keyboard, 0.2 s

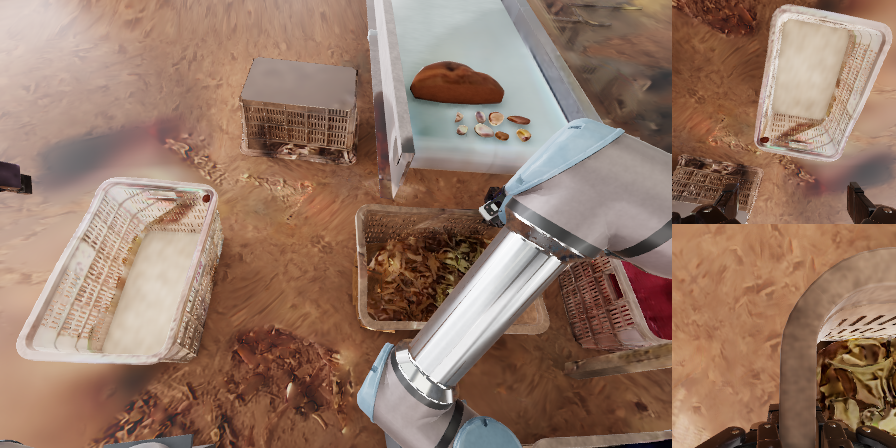R 540 835 545, -1 99 16, 2 16 -99, 27. L -411 339 238, -5 87 48, -99 2 -13, 88. Camera 1102, 6 86 51, 100 -6 0

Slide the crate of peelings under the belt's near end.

R> d9 w6 i2 x27
